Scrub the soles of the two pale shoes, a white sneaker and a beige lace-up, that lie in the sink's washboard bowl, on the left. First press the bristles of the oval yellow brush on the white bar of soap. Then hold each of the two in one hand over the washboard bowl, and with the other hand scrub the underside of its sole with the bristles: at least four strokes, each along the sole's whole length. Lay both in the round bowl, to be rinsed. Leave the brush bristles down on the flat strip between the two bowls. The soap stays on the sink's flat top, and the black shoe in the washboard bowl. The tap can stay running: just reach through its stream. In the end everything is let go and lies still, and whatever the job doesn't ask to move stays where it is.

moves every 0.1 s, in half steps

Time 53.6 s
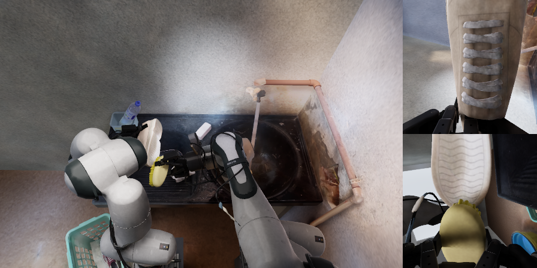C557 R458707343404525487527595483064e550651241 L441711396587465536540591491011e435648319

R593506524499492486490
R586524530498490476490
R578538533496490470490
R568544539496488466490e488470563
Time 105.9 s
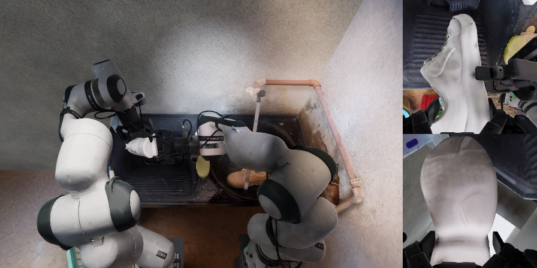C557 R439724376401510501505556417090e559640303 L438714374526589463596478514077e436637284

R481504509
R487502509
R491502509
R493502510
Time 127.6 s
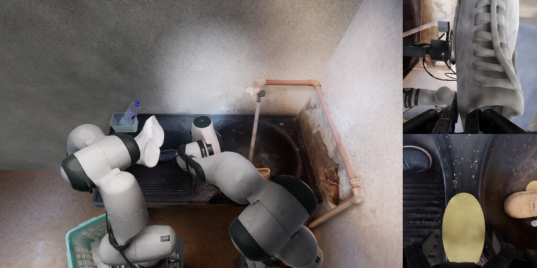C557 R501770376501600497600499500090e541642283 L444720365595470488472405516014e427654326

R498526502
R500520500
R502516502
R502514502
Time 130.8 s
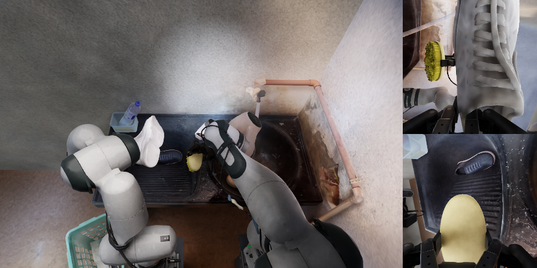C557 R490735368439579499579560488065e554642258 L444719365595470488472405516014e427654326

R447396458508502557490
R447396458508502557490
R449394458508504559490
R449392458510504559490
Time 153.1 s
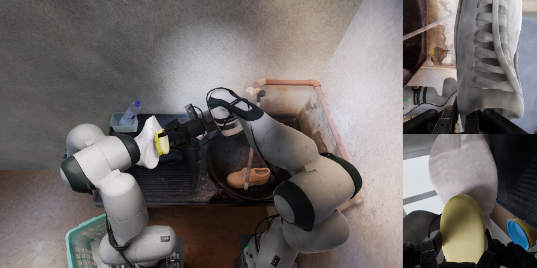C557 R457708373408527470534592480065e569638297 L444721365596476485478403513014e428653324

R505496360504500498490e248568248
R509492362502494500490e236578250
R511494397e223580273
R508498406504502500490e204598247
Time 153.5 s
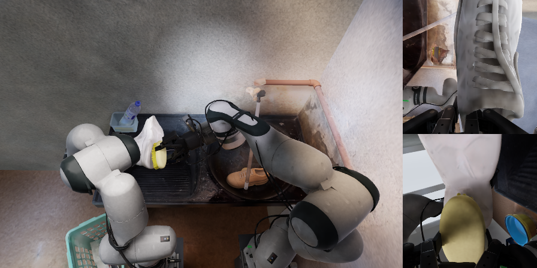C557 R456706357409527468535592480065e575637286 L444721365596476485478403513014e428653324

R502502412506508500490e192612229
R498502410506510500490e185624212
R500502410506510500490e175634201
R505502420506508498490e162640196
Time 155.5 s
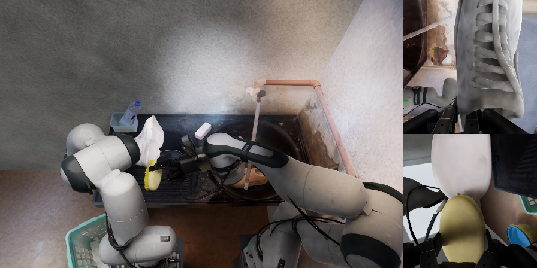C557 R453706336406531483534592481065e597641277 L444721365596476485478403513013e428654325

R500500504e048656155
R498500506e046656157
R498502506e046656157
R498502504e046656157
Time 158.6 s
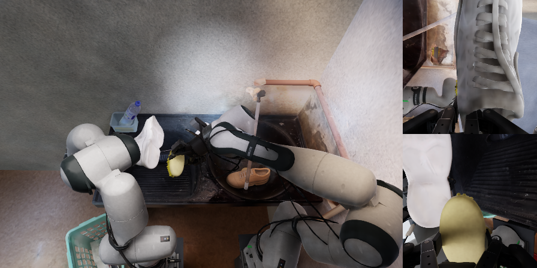C557 R474715353429568482570570487065e600642280 L444721365596476485477403513013e428653324

R553564540501498462490 L500496500511506511490
R551566542501498462490 L500496500517510517490
R551566542503500460490 L500500498522514524490
R551566544503500460490e464488532 L500504496524518528490
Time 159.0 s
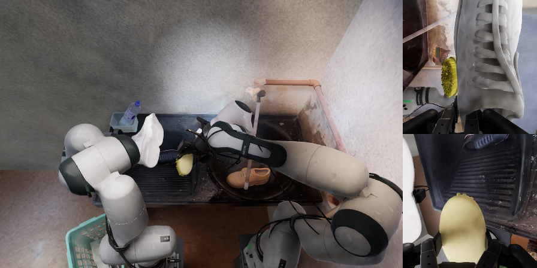C557 R481724358440578481580559488065e597641284 L444718366596479484480402509013e428652322

R555568546503500458490e462490535 L501506492528520532490
R557568546503500460490 L501508492530520534490
R553564544503498462490 L501510492530520534490
R553564544503498460490 L499510492532520534490
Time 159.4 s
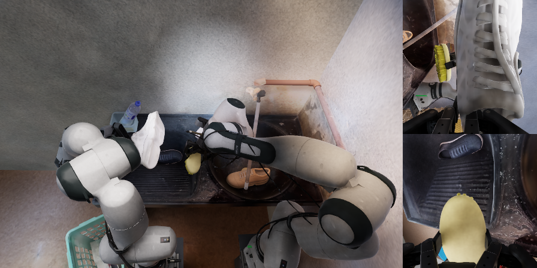C557 R490736365458589482591541490065e590639289 L444717365597494475493400498013e430648317

R551566544503498460490 L497510492532522532490
R551568546503500458490 L496510494532522532490
R547574541503500460490 L494510494530522532490
R543582539503500460490e423496537 L494510496530520532490
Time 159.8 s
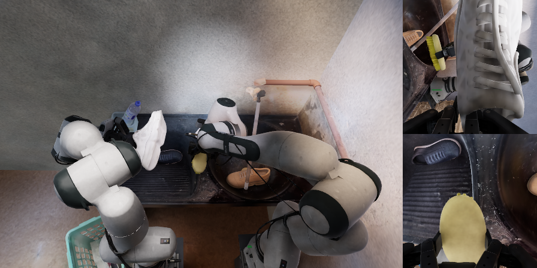C557 R496746370472594482596527492065e581638292 L445716365595508469504401487013e432645312

R542586535505500462490 L494510496530520532490
R528560526504500472490 L492512495524516526490
R515556519506500476490 L492510495524518526490
R505552516505500480490 L490512497524518526490
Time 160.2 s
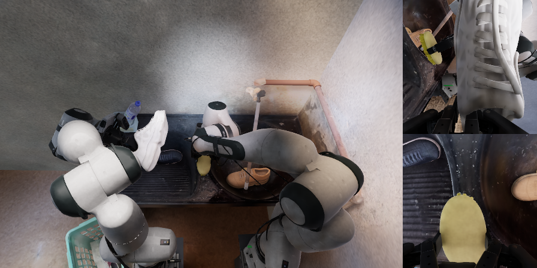C557 R501757373486597481599513493065e572638297 L445715364591521465513404476013e434642306

R501552516507500482490 L490512499524518526490
R501550514507500484490 L490512501522516524490
R499544514507502488490 L490510501522516524490
R497534512507502490490 L488512499522516524490
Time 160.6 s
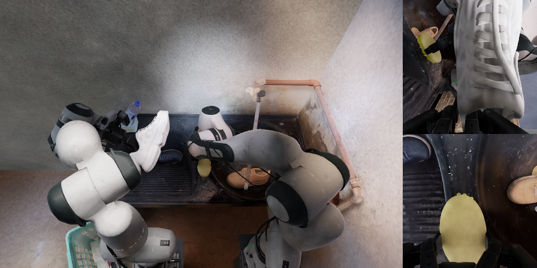C557 R502766374494598482600505494065e563638300 L445714364587533463520408466013e435640301

R495526512507502492490 L488512501521516521490
R493520510504502494490 L488512501519514519490
R491516507504502496490 L490512501517514517490
R491516507504502496490 L488514501515512517490
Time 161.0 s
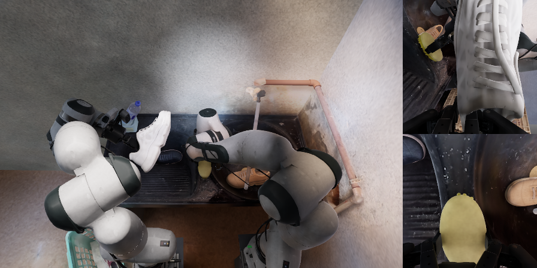C557 R503769374497598482600502494065e560639301 L445713364584539462524411461013e435639297

R490516505504502496490 L488514501515514517490
R490516505 L488514503515512517490
R488510505 L490514503513512515490
R488506505 L490516503511510511490
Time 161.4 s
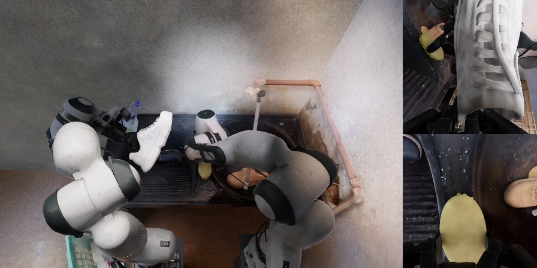C557 R503772374500598483600499495065e557640301 L445713364581545462527414456013e435639294

R488502503 L490516503507508509490
R488500503 L488518503507508509490
R488500501 L488520503507508509490
R488500501 L492514501506506506490
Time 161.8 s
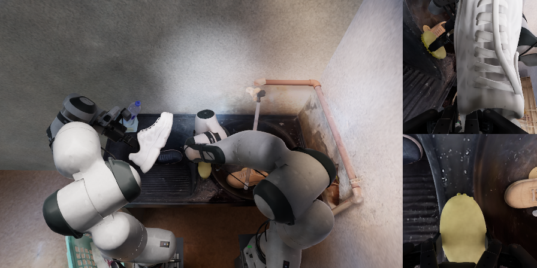C557 R503772375500599483600499495065e557640302 L444714364579547461528416454013e436639294

R490500501 L494508502504504504490
R492502499 L494502502
R496502498 L494500502
L496498502
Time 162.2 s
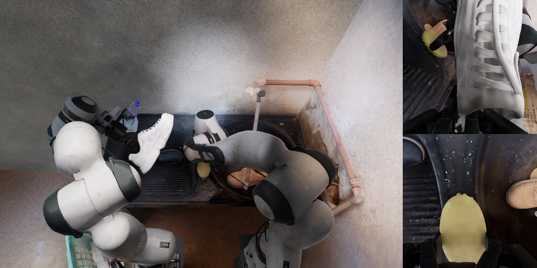C557 R502772375499599484600500494065e557640301 L444715364577550460529417452013e436639294

hold
hold
hold
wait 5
R502500498500500500525
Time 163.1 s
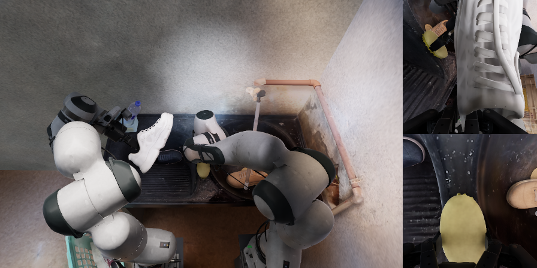C557 R501772375499599484600500493065e557640301 L444715364577550461529417452013e436639294

R502500498500500500525
R502500498500500500525
R500498498500500500517
R500496500500500500509
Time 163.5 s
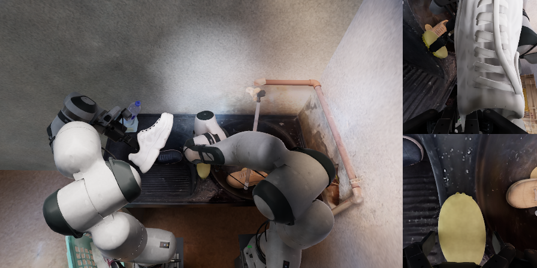C557 R502772375499599484600500493090e557640301 L444715364577550461529417452013e436639294

R498496502
R498496502
R498496502
R498496502
R500496502
R500496502
R500496502
R500478506
R499460510
R501426516
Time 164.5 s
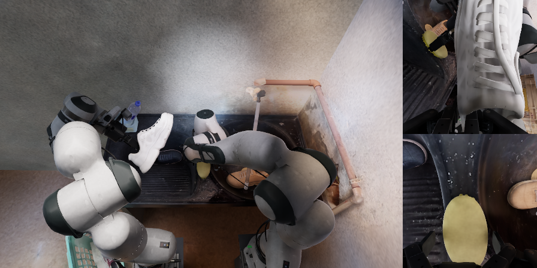C557 R501771376498599485600501493090e557640301 L444715364577550461529417452013e436639294

R507398518
R511384519
R513382519
R515418511
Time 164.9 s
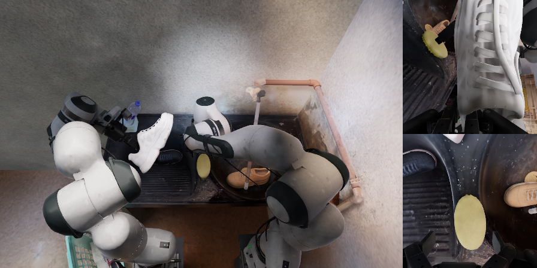C557 R500754380496599485600503493090e564638299 L444715364577550461529417452013e436639294

R516456503
R516486497498498494500
R516502495499498492500
R515504493497498492500
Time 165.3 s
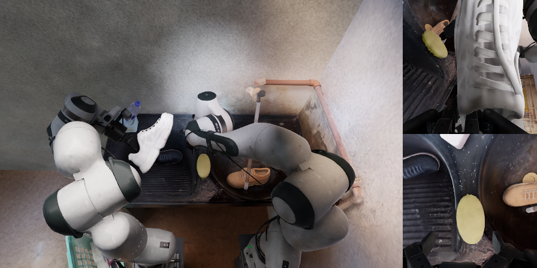C557 R500750380496599486600503492090e567638299 L444715364577550461529417452013e436639294

R515504493497498492500
R510504495498498494500
R506502500
hold
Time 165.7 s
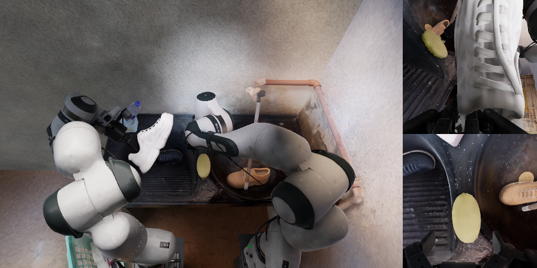C557 R502750380499599485600500493090e567638299 L444715364577550461529417452013e436639294

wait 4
R500502502e496500502
R504506502498500498500e494502504
R510512499e492502505
R516520497494500496500e489502509
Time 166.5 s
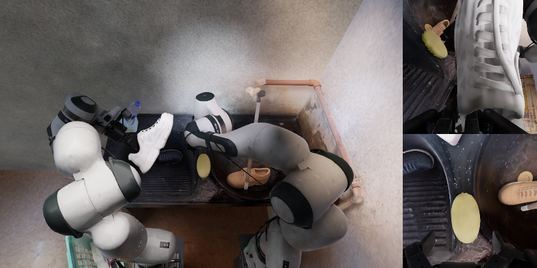C557 R502751379500599484600499493090e566638299 L444715364577550461529417452013e436639294

R522526496492500493500e485504511
R530532494493498491500e481504513
R534536494491498489500e477504512
R541538493491496487500e473506512
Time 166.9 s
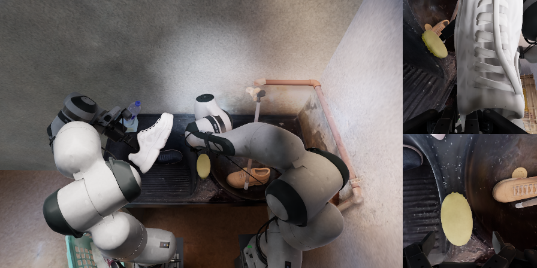C557 R506755379504598481600494492090e564638300 L444715364577550461529417452013e436639294

R547540493491496485500e469506510
R552536496491494483500e465506508
R558532496491494483500e464506504
R562526496493496482500e460506497
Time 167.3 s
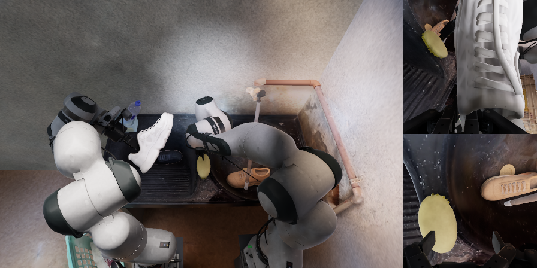C557 R515760377514596476598484493090e559639301 L444715364577550461529417452013e436639294

R564516498495496482500e457504487
R566504500497496480500e453504479
R572492503499494480500e450504469
R572478507501494480500e451502459
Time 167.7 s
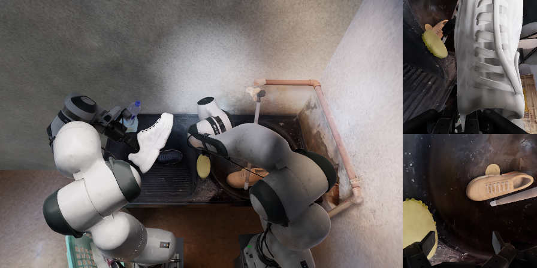C557 R524760378523594475596475492090e555640299 L444715364577550461529417452013e436639294

R570464507503496482500e455502451
R566452506505496482500e462500443
R564440502507496486500e470500436
R558432500509496489500e481498431
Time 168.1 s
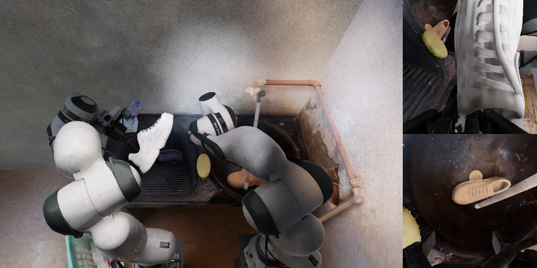C557 R532751381530593479594467491090e550640292 L444715364577550461529417452013e436639294

R553424494509496493500e491498425
R549418489508496497500e503496422
R543416483508494503500e515496421
R540416477508494507500e529496422
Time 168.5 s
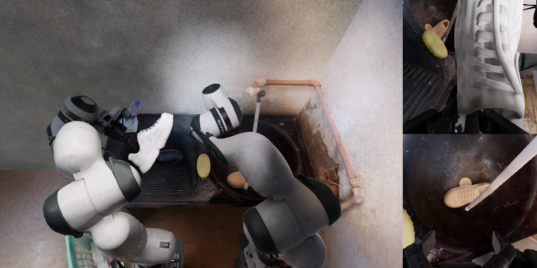C557 R537738382533593486593466488090e550639282 L444715364577550461529417452013e436639294

R538422473507494511500e541496427
R534428468505494512500e551498431
R532438466503492516500e558498440
R531450464501492518500e566500448
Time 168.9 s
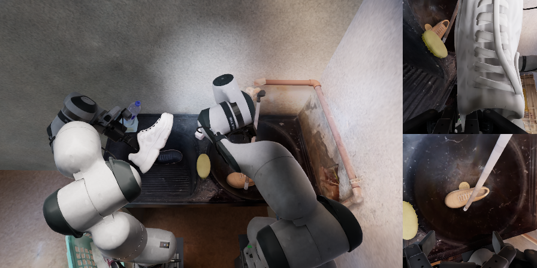C557 R541720380527596494595472486090e557639271 L444715364577550461529417452013e436639294

R529460462499490520500e569500457
R527472462497490522500e573502465
R525484464495490522500e574504471
R524494466493490522500e572504479
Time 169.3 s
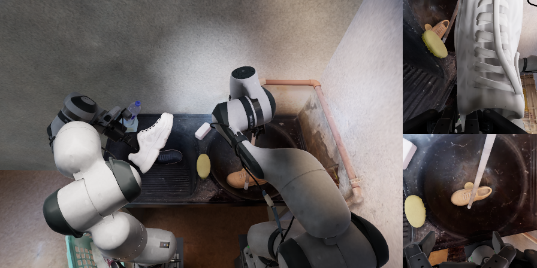C557 R544708376516599498598484487090e567639263 L444715364577550461529417452013e436639294

R522504467491488521500e569504487
R518514469489488519500e565506492
R516522473489488517500e558506498
R512528475489488513500e550504501
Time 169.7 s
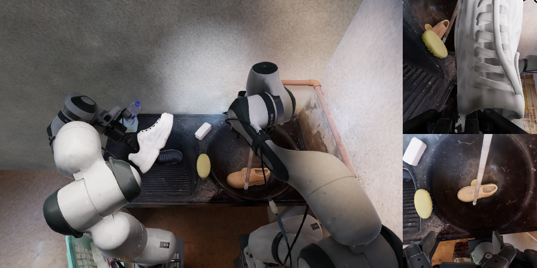C557 R548701373504600498599496490090e578641260 L444715364577550461529417452013e436639294

R507532478489488511500e540504503
R505536480489490507500e530502504
R503540484492492505500e520502505
R501542488492492501500e510500507
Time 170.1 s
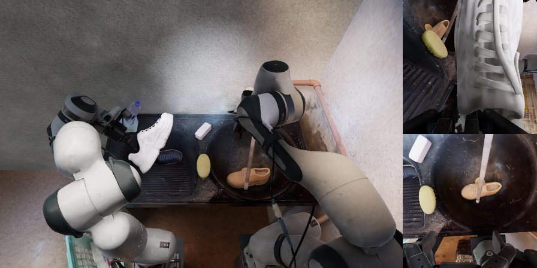C557 R549700371499600497600501492090e583641259 L444715364577550461529417452013e436639294

R499544490492492499500
R499546492492492497500
R499546492492494497500
R501546492492494497500
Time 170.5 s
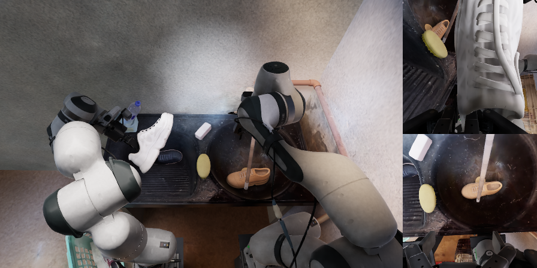C557 R549701370498600495600501493090e584641259 L444715364577550461529417452013e436639294

R500540496494494498500
R500526502
R497514508
R497504512
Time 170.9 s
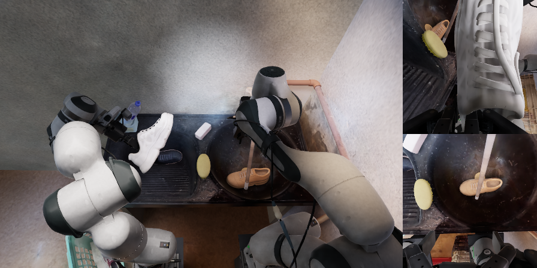C557 R549706369500600492600500496090e584641260 L444715364577550461529417452013e436639294

R497500510
R500498506
R500496504
hold
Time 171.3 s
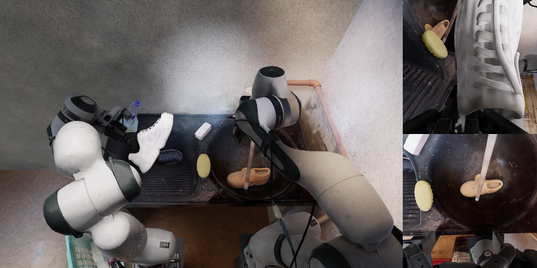C557 R549706370499600493600500496090e584641260 L444715364577550461529417452013e436639294

hold
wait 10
R513500493502500500500 L520502505504502504490
R527500490506500500500 L541506509509506509490
R539498483510498501500 L567510517517510515490
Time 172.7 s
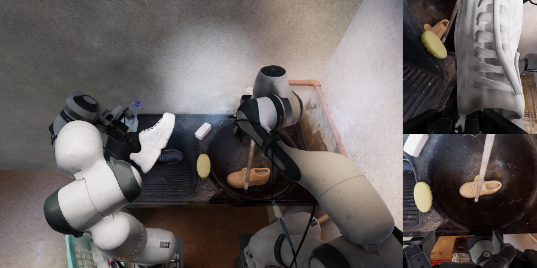C557 R550705370500600494600500496090e584642259 L446715365576551460528418450013e436639294

R550498475514498501500 L587514520523510522490
R550502471516498501500 L595514516524510524490
R556504468520498501500 L598514509524510526490
R560508466522496501500 L596516504526510526490
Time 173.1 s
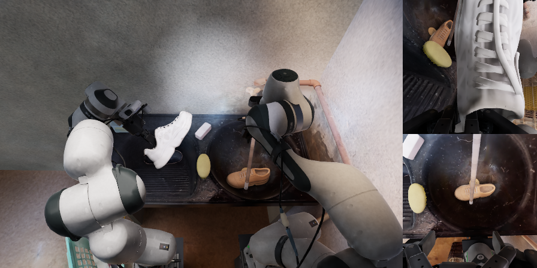C557 R557704369501600499600499496090e587644254 L458716370569560460531425441013e438638290

R565510464522496501500 L592520502526510528490
R548510469518496503500 L562520496522506524490
R548510469520496503500 L560522496522506524490
R550510471520496501500 L562524500524506526490
